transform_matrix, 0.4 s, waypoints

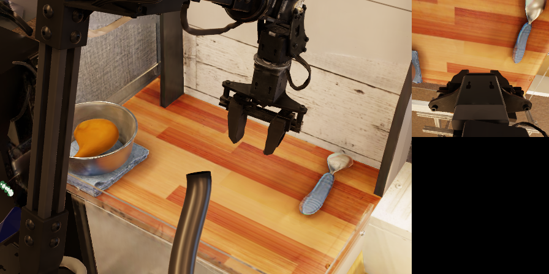R 316 -17 91, -16 5 -99, 12 -99 -7, 36. Camera -190 -286 551, 65 43 -63, 55 -83 0
matrix: 0.979 0.125 -0.160 0.316 0.134 -0.990 0.049 -0.017 -0.152 -0.070 -0.986 0.091; gripper: 0.036

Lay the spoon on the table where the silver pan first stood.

matrix: 0.993 0.104 -0.054 0.341 0.105 -0.994 0.015 -0.084 -0.052 -0.020 -0.998 0.076; gripper: 0.037
